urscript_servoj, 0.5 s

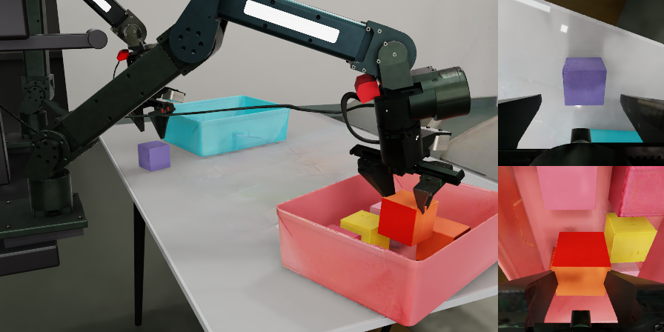R joints -30 142 126 -59 -16 -46, 486 -490 116, 33 13 -93, -30 95 3, 51. L joints -13 92 48 -39 -5 -30, 266 201 98, 12 3 -99, -28 96 -1, 97. Camera -32 -1060 415, 39 87 -31, 91 -41 0
servoj([-0.5193, 2.4784, 2.2033, -1.0351, -0.2784, -0.8043]) # right
rq_move(121) # right
servoj([-0.2297, 1.6048, 0.8320, -0.6802, -0.0931, -0.5245]) # left
rq_move(2) # left

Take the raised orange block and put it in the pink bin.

servoj([-0.5260, 2.5088, 2.1922, -0.9951, -0.2624, -0.8254]) # right
rq_move(228) # right
servoj([-0.2207, 1.6041, 0.8121, -0.6624, -0.0994, -0.5213]) # left
rq_move(1) # left
